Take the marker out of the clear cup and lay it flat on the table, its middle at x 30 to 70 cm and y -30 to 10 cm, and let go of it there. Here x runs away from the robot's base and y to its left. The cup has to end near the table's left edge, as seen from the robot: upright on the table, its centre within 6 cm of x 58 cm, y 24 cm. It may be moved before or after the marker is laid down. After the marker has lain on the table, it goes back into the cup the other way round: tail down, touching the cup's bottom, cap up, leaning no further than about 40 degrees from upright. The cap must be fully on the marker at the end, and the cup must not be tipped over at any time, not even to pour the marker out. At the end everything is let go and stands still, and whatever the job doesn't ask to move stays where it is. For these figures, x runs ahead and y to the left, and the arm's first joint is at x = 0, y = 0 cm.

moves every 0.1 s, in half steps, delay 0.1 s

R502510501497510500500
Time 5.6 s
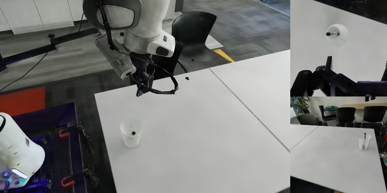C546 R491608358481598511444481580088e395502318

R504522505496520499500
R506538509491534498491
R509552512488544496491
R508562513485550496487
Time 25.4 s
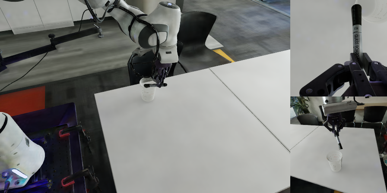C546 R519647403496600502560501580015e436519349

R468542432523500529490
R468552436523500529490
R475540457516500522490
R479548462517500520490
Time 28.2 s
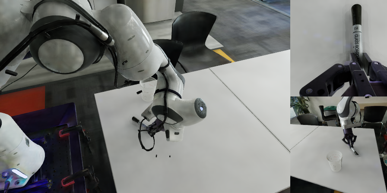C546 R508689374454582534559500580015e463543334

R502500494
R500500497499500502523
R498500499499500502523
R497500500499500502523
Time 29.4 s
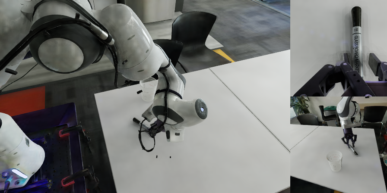C546 R508689374454582534560500580039e463543334

hold
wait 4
R500476500498500496500
R500452500495500494500
R495444504486502482500
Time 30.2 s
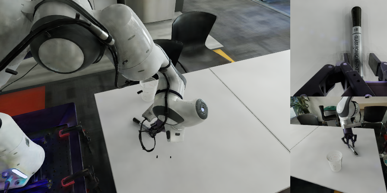C546 R508689374453582534560500580039e463544334

R485442506477502471500
R471452509467502461500
R460462507463502455500
R452472504462502454500
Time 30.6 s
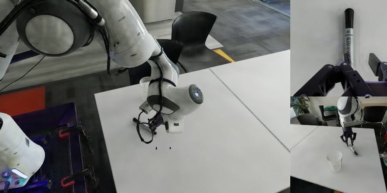C546 R510684376464589527560499580039e457536339

R453476500463502455500
R455480497465502454500
R461480496466502455500
R462480497467502453500
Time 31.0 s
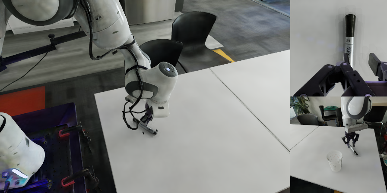C546 R506683379485598509560502580039e446528349

R463478503469502455500
R464478505470502453500
R463480510472502454500
R464482511472502454500
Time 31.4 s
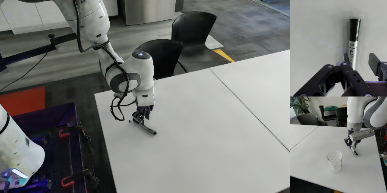C546 R502682380507599491561503579039e434526362

R469490512475500457500
R480498507482500467500
R486504502484498468500
R494504495484500471500
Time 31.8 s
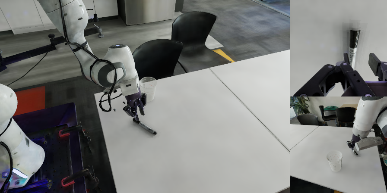C546 R497679383524594478562502579039e416528377

R495502494483500470500
R492502497483498470500
R488504499483498472500
R491506496487498480500
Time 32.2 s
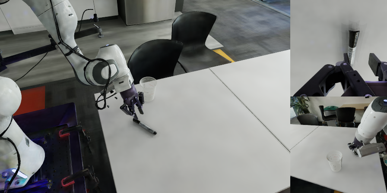C546 R496679384535589471562501578039e404534386

R496506489492500487500
R499506484496500495500
R501502486
R498502489
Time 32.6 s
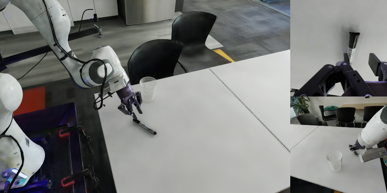C546 R495679385543584466561501579039e394540391

R496502492
R492504494
R492506494
R492504497
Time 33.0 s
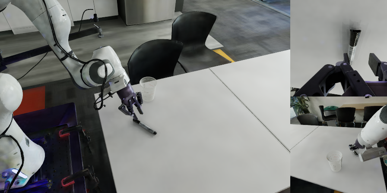C546 R496679384544583465561501579039e395541391

R493504500
R496504502
R495504504
R495502504
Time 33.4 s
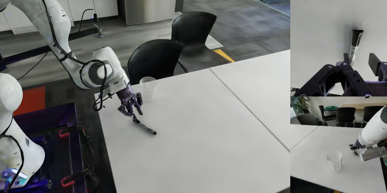C546 R496679383544583466561500579039e395541391

R498500503
hold
hold
hold
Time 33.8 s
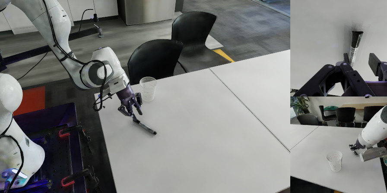C546 R495680383543584466561500579039e395540391

hold
hold
hold
hold
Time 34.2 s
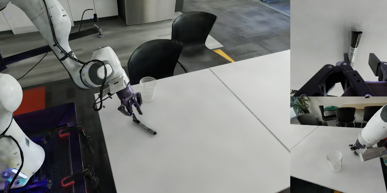C546 R495679384543584467562500579039e396540390

R508520493
R518538486
R527554480
R538562476
R538550483496498495500
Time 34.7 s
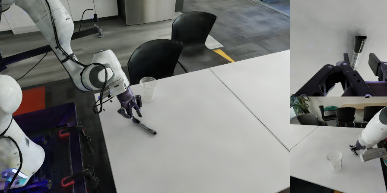C546 R495683382541585467562500578039e398541391

R533536489496496495500
R524524498496496495500
R518516503495496496500
R515512504495496496500
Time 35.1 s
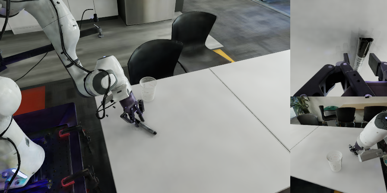C546 R498688380542585468562499578039e403545393

R516510502495498496500
R516510499495498496462
R514510498495498496462
R510508497497498498465
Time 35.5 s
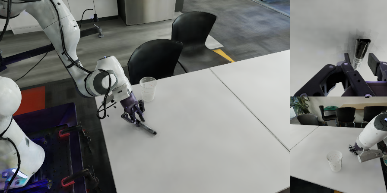C546 R499688380542585468562499579031e403546393

R506504499498498499475
R502500501498500499484
R499500502500500500485
R497500500500500500485
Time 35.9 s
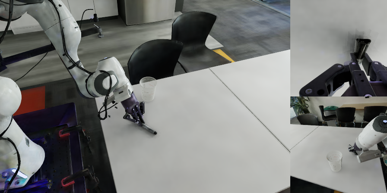C546 R500689380543584467561500579016e403548394

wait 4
R498474503
R497448508
R493418537505500506490
R485392561509500514490
R473380587513502522490
R467374602517502528490
